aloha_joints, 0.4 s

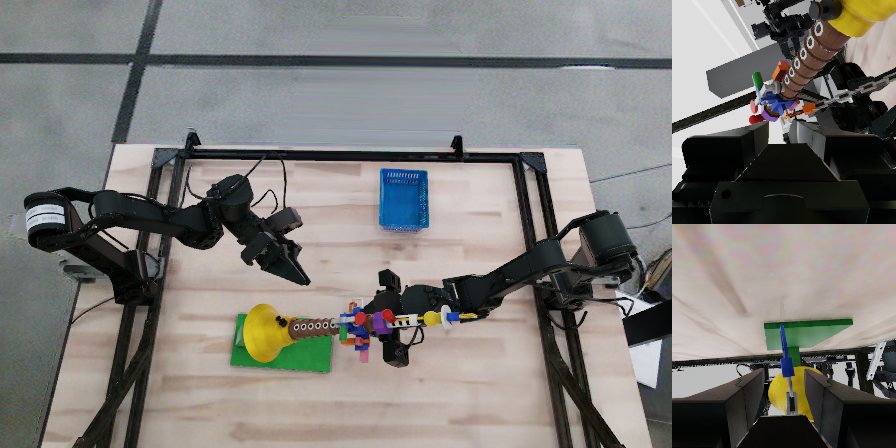R joints 12 105 37 35 7 9, -72 -23 65, -6 86 -51, -100 -2 8, 33. L joints 20 87 31 51 63 -65, -32 90 224, -68 -73 -3, 28 -22 -93, 24. Camera -296 25 1045, 42 0 -91, 1 -100 0
[0.349, 1.514, 0.545, 0.884, 1.094, -1.140, 0.30, 0.216, 1.829, 0.654, 0.616, 0.122, 0.160, 0.42]

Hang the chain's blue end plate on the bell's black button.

[0.362, 1.272, 0.508, 0.520, 1.002, -0.827, 0.32, 0.215, 1.890, 0.700, 0.634, 0.120, 0.158, 0.43]
